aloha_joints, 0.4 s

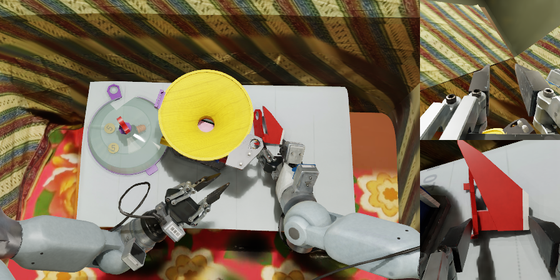R joints -20 44 -72 96 89 24 36, 483 -134 25, 76 21 -61, 6 -97 -25, 58. L joints 20 -48 90 -90 25 -36 -81, 322 -11 273, 48 -73 49, -55 -68 -48, 26. Camera 117 -5 1316, 27 2 -96, 7 -100 0
[0.345, -0.846, 1.565, -1.575, 0.445, -0.624, -1.413, 0.26, -0.345, 0.760, -1.254, 1.682, 1.551, 0.411, 0.636, 0.58]

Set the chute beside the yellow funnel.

[0.345, -0.846, 1.565, -1.575, 0.445, -0.624, -1.413, 0.25, -0.330, 0.628, -1.267, 1.858, 1.513, 0.407, 0.684, 0.43]
